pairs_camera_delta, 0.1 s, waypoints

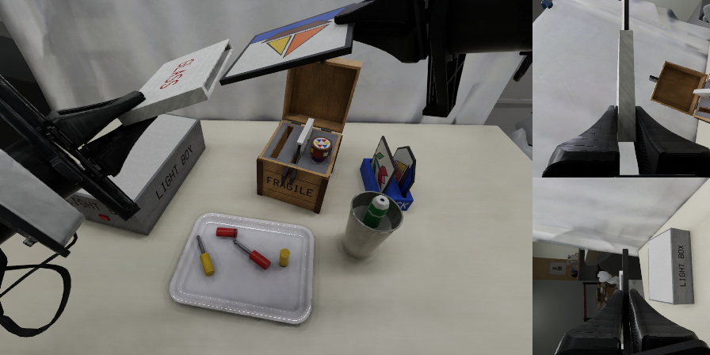R 78 -136 224, -68 -29 68, 34 70 63, 5. L -128 -64 252, 67 -65 36, 34 69 64, 12. Camera 492, 1 -68 -73

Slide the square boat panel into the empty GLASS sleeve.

R: position x=-3 y=-1 z=-2 rotation rx=+0.4 ry=+0.0 rz=+0.2 grip=-5 | L: position x=+0 y=+0 z=+1 rotation rx=+0.3 ry=-0.4 rz=+0.1 grip=-12
